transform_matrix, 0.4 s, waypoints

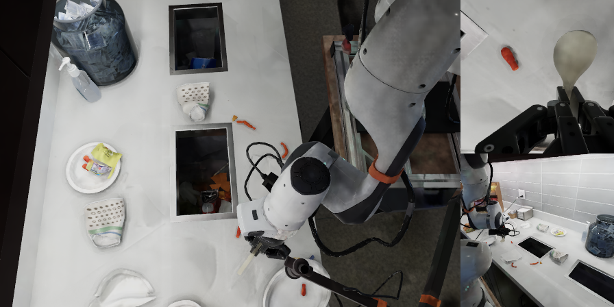R 367 427 55, 20 27 -94, -79 62 0, 10. Camera 431 499 904, 0 -36 -93, -100 0 0
matrix: -0.584 -0.785 0.205 0.367 -0.739 0.619 0.266 0.427 -0.336 0.004 -0.942 0.055; gripper: 0.010

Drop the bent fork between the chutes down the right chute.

matrix: -0.588 -0.791 0.169 0.365 -0.761 0.611 0.218 0.276 -0.276 -0.001 -0.961 0.084; gripper: 0.000
